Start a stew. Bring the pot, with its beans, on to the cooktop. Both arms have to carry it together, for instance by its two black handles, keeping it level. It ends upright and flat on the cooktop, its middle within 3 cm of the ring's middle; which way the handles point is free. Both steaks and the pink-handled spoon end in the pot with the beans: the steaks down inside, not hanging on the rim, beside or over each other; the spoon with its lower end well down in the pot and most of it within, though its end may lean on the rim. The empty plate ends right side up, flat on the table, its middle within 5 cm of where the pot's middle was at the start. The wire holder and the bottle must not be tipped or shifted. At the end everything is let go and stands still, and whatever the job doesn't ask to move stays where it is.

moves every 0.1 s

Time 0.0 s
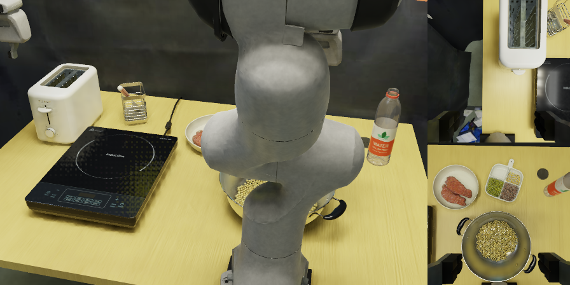C533 R546612482501600503598500479078e521529367 L365615522499600498598500478078e338528411

R501502499500500500463 L511502496500500500464
R503505498500500500463 L521504492500499500464
R505508497499499500480 L531506488500499500480
R506510496 L531506488
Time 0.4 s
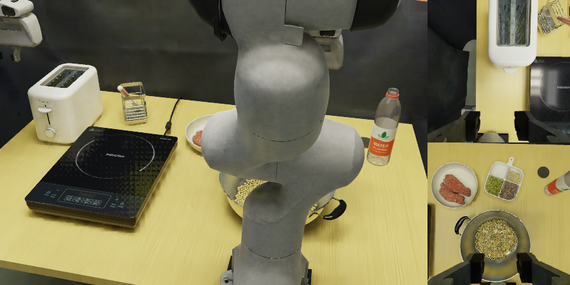C533 R547614481501600502598500479038e521529367 L374617518499600497598500479039e338528411

R506511496499499500508 L531505488501499500506
R507511496 L532505489
R507511496 L532506489
R507510497499499500500 L532507489500499499500
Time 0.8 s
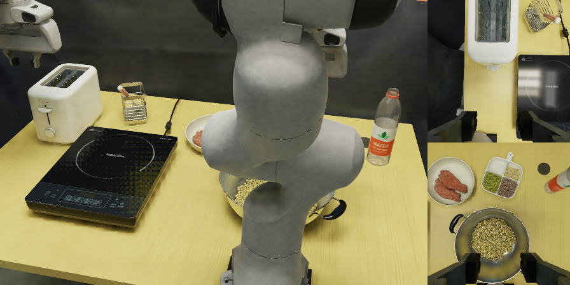C533 R549618479500600502598500480041e522529368 L386619513499600498598500479042e338528412

R506511497 L532507489
R507511497 L532506489
R507511496499499500500 L532506489500498500500
R507511495 L532506490
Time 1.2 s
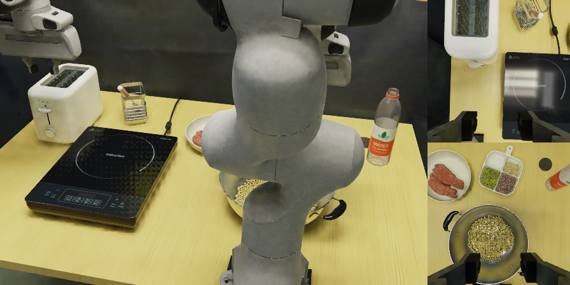C533 R552623477500600500598500481041e522528369 L399622508500600499598500481042e339527415

R507511497 L532506489
R507511497499499500500 L533506489
R507511496 L533507489
R507510496499499500500 L533507490500499500500
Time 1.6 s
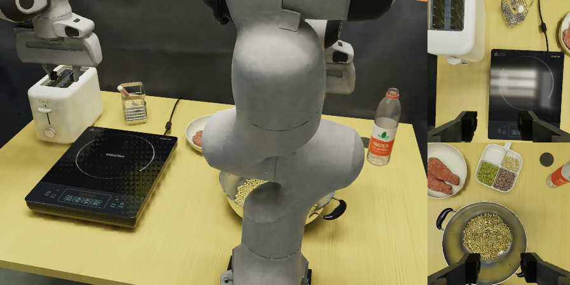C533 R554627475500600499598500482041e522527371 L412624503500600499598500481042e342525420

R507511496 L532507490
R506512496499499500500 L532507489500498500500
R507511497 L532508488
R507511496499499500500 L532508489
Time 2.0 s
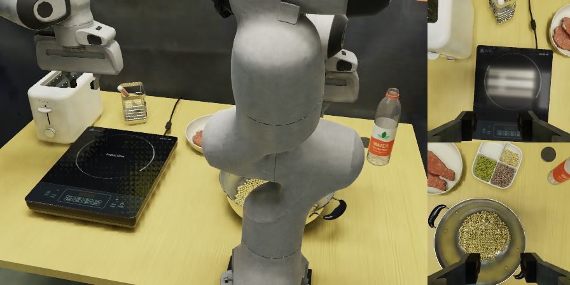C533 R556631474500600497599500484041e523526374 L425627498499600499599500483042e347524425

R507511496 L532509489
R506511496499499500500 L532509490
R507511496 L532509489500499500500
R507511496498499500500 L532509490
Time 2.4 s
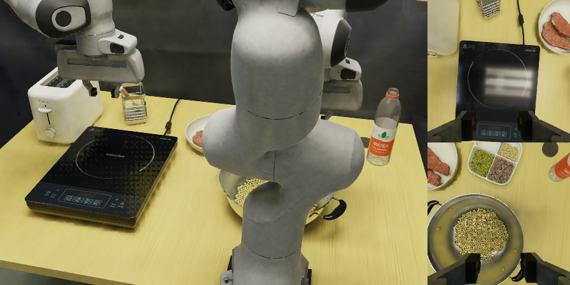C533 R558636472500600496599500485041e524525376 L438630494500600499599500484042e353523433

R507511496 L531510489500498500500
R507511497 L531511490
R507511496500499500500 L531510490
R507511495 L532510490
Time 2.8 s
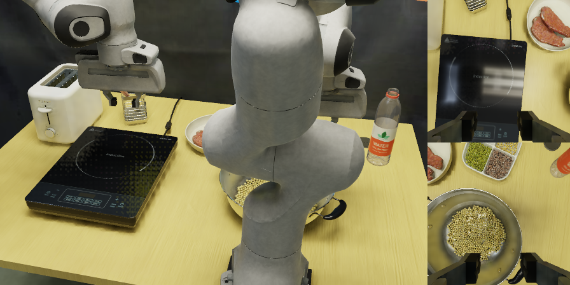C533 R561640470499600495599500486041e525524380 L451634489500600499599500485042e360523442

R507511496499499500500 L532511490501499500500
R507511496 L531512490
R507512496498499500500 L531512489
R506511496 L531512489500499500500
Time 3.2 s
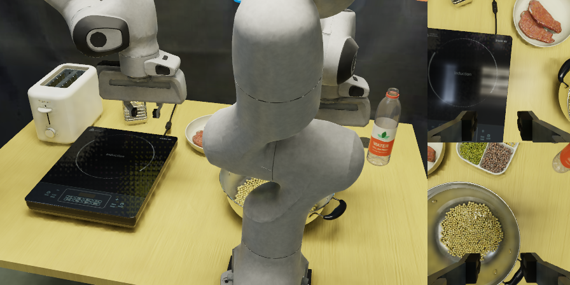C533 R563644468499600493599500487041e526523383 L463639484500600499599500486042e368526452

R507511496 L532512490
R507510496500499500500 L531512490
R507511495 L531513490500498500500
R507511496499499500500 L530513490
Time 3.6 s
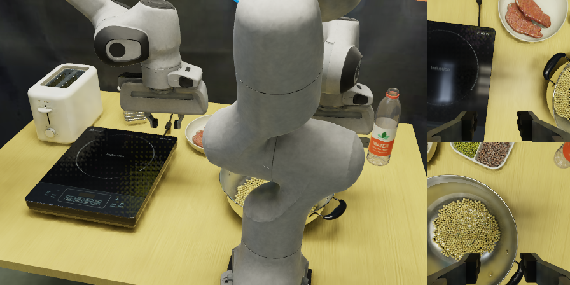C533 R565649466499600492599500488041e528523387 L475644479500600499599500488042e376531462

R507512496 L530514490
R507511496499499500500 L530513491
R507511496 L530514491
R507511496499499500500 L530514490501499500500
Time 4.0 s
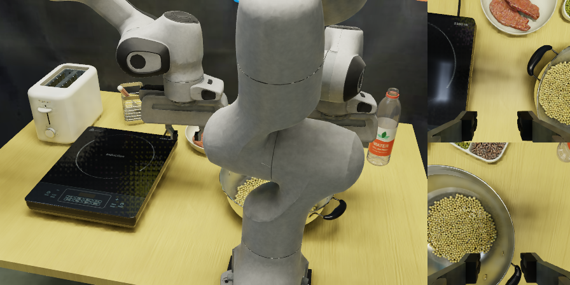C533 R568653465499600491599500489041e530522392 L487650475500600499599500488042e386537468

R506512496 L530515490501498500500
R506511496498499500500 L529514490
R505506497 L518509495
R505505498 L515508497
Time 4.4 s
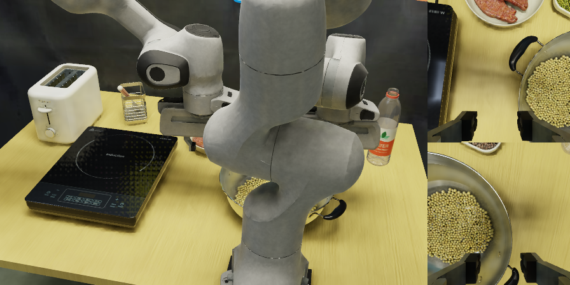C533 R570656463499599489600500490041e532522397 L497655471500600500599500490042e394544470

R504504499 L515507497
R504506498 L518509494
R503505498 L514508495
R502503499 L509505498500499501500
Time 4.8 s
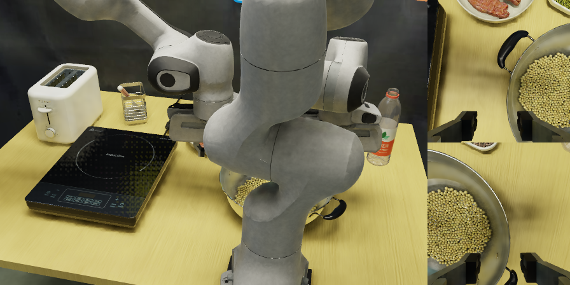C533 R571658463499599489600500490041e533522398 L502657469500600500599500490042e399548471

R502503499 L508504498
R502503499 L508505497
R502503499 L508504498
R502502499499499500500 L507504498
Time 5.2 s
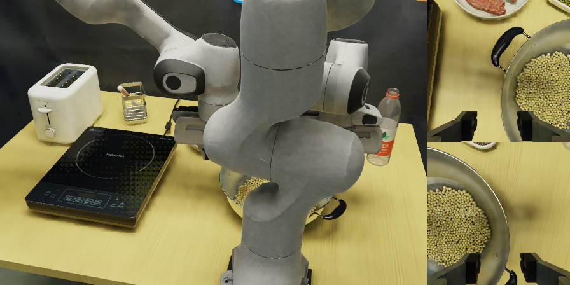C533 R571659462499599489600500491041e533522399 L505659468500600500600500490042e401550470

R502502499 L507504498
R502502499 L506504498
R502501500 L504502500
L502501501
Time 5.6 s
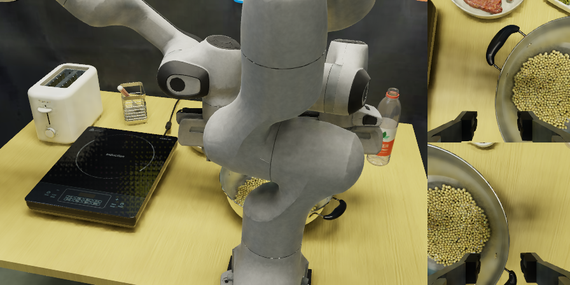C533 R571659462499599488600500491041e534522400 L507659468500600500600500490042e402552470

hold
hold
hold
hold
hold
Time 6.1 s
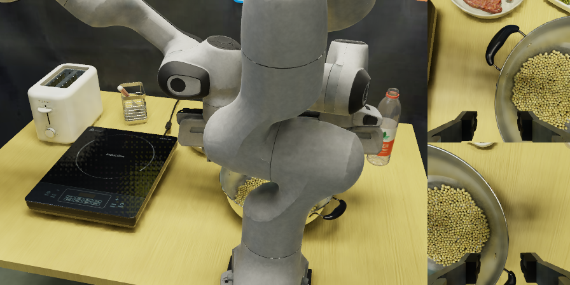C533 R571659462499599488600500491041e534522401 L507660468499600500600501491042e403552470

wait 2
R501509500 L501509499
R503517499 L503518498
R503520499 L504521498
R502516500 L503516499
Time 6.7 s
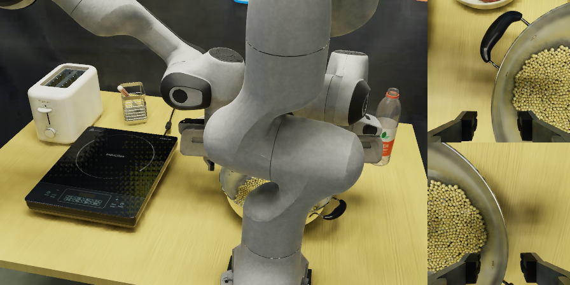C533 R572666462499599488600500491041e537523408 L508666467499600500600501490042e405556471

R500512501 L501510501
R500512500 L501511500
R500512500 L501513500
R500511501 L501511500
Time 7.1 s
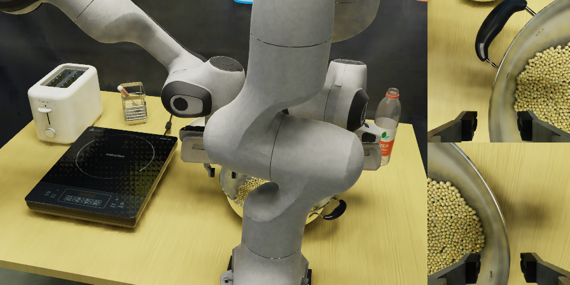C533 R572671461499599488600500491041e540524414 L508671467499600500600501490042e407558471

R499507501 L501506500
R499506501500500500489 L501505500500499499488
R499505501500500500489 L500507500500499499488
R499508501 L500508500
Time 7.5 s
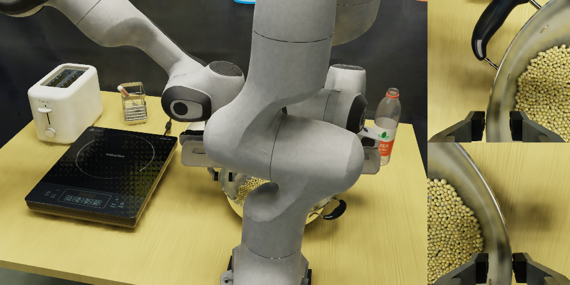C533 R572673461499599488600500492027e542525418 L508674467499600500600501491027e408559471

R499506501501500500505 L500506499500500500505
R499504501501501500488 L500503499500500500488
R498502501500501500488 L500502500500500500488
R498502500500500501490 L500502501500500500490
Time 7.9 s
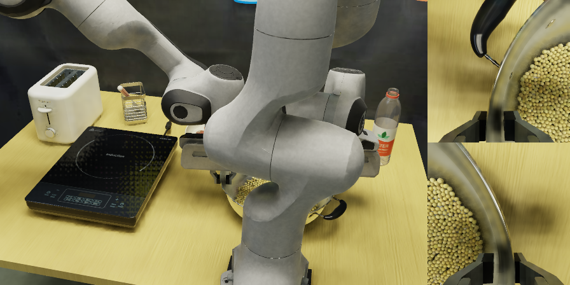C533 R572675461499599488600500491014e543526421 L508675467499600500600501491013e409560471

R499502501
R499501501500500500493 L501501500500500499493
hold
hold
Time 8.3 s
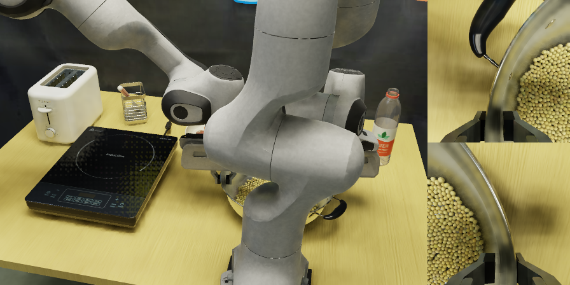C533 R572675461499599488600500492011e542526420 L508676467500600500600500492011e409560471

hold
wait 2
R497488501500501500489 L497488500500501500489
R495475502 L495476501
R487458505 L487458503
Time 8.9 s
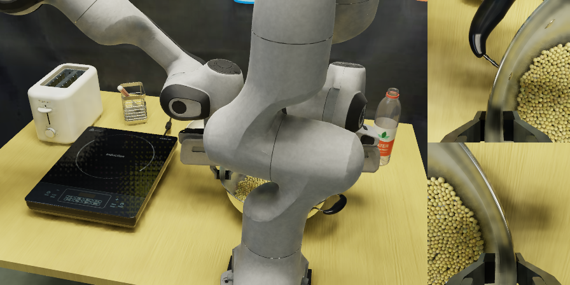C533 R571669462499599488600500491011e539524414 L507670468500600500600500491011e406557471

R480451506 L480450504
R473464508 L473463506
R470478509 L470478507
R467493510 L467493508
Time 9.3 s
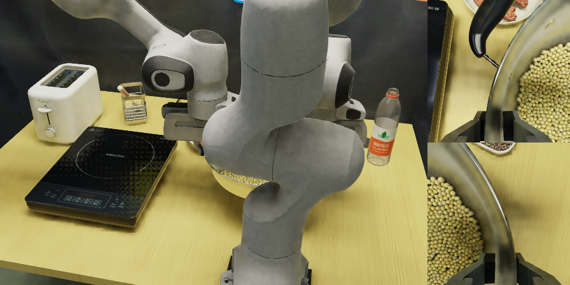C533 R561657465499599488600500492011e531522396 L497657472499600500600501491011e396545469

R467496511 L467496508
R467497511 L466496508
R467497511 L467497508
R467497511 L467497509
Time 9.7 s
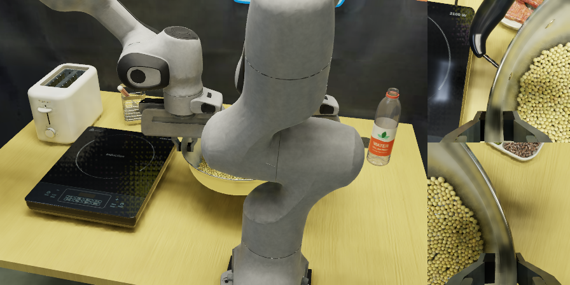C533 R548657470499599488600500492011e529522396 L484657476499600500600501491011e387538468

R467498511 L467497509
R467498511 L467497508
R467498512 L467498508
R467498512 L467498508
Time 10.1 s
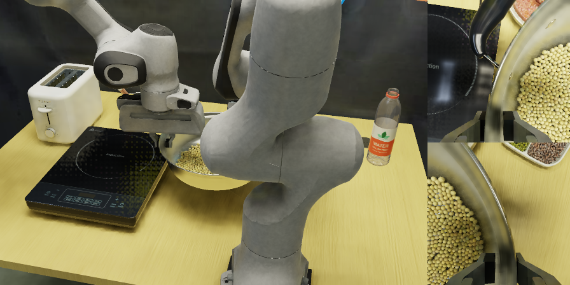C533 R534656474499599488600500492011e528522398 L470657480499600500600501491011e380533465

R467498512 L467498508
R467499512 L467498508
R468498512 L467497508
R468498512 L468497508
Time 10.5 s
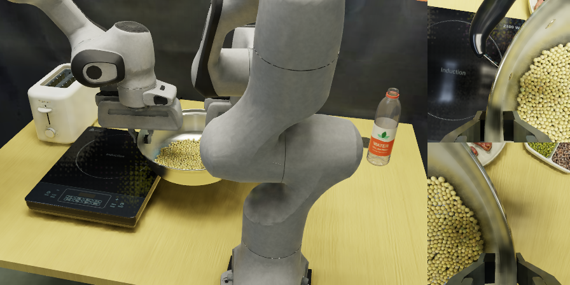C533 R521656478499599488600500492011e526522402 L457657485499600500600501491011e373529461

R468498512 L467498508
R467499512 L467498508
R467499512 L467498509
R468498512 L468498508
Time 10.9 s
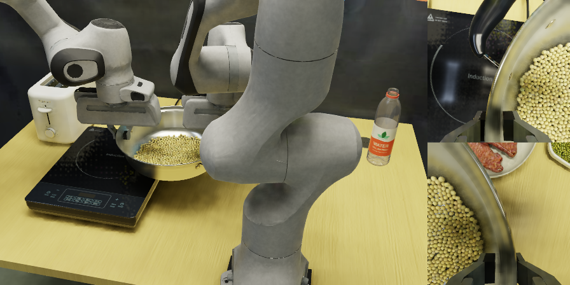C533 R507657482499599488600500492011e524522408 L443657489499600500600500491011e367526455

R468498512 L468498508
R468498512 L468498508
R467498513 L467498509
R468498513 L468499509
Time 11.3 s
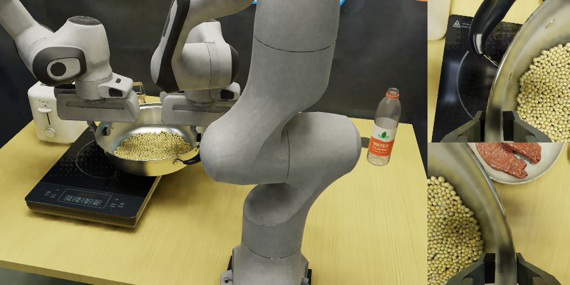C533 R494656487499599488600500492011e522523414 L430656493500600500600500491011e362524449

R468498513 L468499509
R468498512 L468499508
R468498512 L468498508
R470499512 L469499508
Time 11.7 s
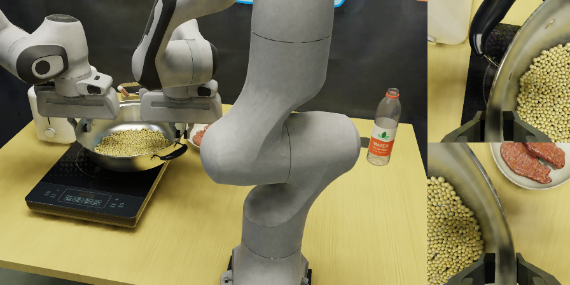C533 R481657491499599488600500492011e519525420 L417656498500600500600500491011e358523444

R474499511 L473500507
R481499509 L480500505
R487502507 L486503503
R490505505 L489506502
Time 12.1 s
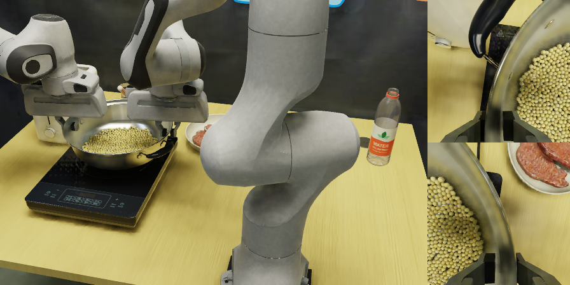C533 R473658494499599488600500492011e517527425 L409657500500600500600500491011e356522442

R491507505 L490508502
R493505504 L492507502
R494502504 L494504502
R496501503 L495503501
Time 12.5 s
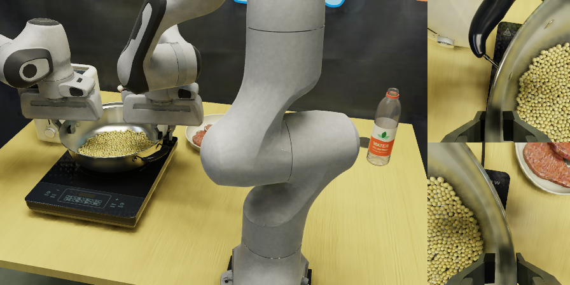C533 R470660495499599488600500492011e516528429 L407660501500600500600500491011e356523445

R497503503 L497505500
R499505502 L499507499
R500506502 L499507499
R500502502 L499504499
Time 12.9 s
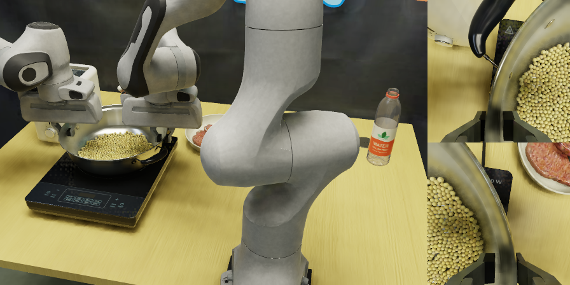C533 R470662495499599488600500491011e516529431 L406662501500600500600500491011e357523447

hold
L499501499
hold
hold
hold
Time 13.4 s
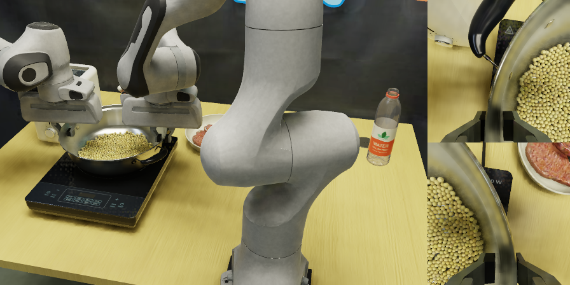C533 R470662495499599488600500491011e516529431 L406662501500600500600500491011e358523447

hold
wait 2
R500500502500500500529 L500500499500500500526
R500500501500500500529 L500500499500500500526
R502488503500497501526 L500488499500500500523
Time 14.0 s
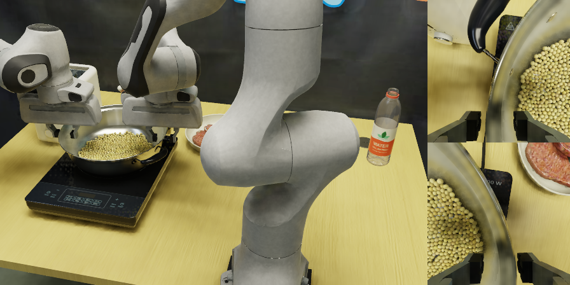C533 R470662496499599488600500492038e516529430 L406662500499600500600501490036e357523445

R504476504501493502505 L501474503
R511466510501489503531 L500457502500502500500
R516467513501486503531 L500449502500504500500
R517481515500488503519 L498453508499503499500
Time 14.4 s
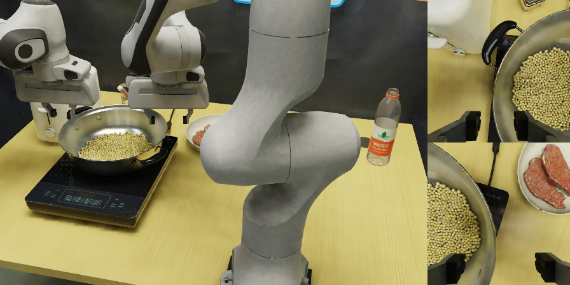C533 R475651501497599490600504509073e519526424 L406646502499600501599501487034e349523430

R516491514500491503500 L496462513499502499500
R514497512500493503500 L496471515499502499500
R516499516500492503500 L495473520500503500500
R518500520501491503500 L493473524
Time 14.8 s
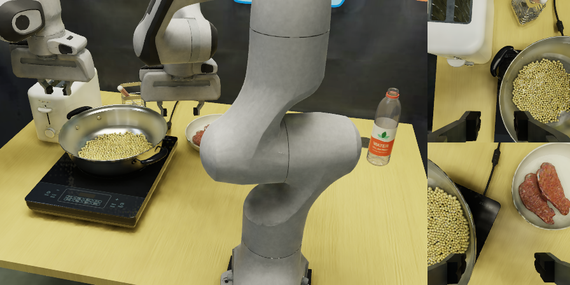C533 R482649507495599490598507521071e520526425 L404634509499600501599501483034e344524424

R513501514500495502500 L494483518499501500500
R514502514500494502500 L495488518499502499500
R516503516500491502500 L495489522500503499500
R523506523501491503500 L491485531
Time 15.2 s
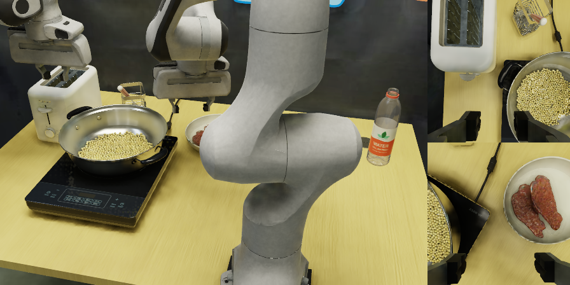C533 R489651514493599490595510531071e522528430 L400628518500600500598500481034e345523427

R523508523501490503500 L491486530499502500500
R519508521501490503500 L493487528
R519509521500490502500 L492487528500502500500
R521511522500490502500 L491486529
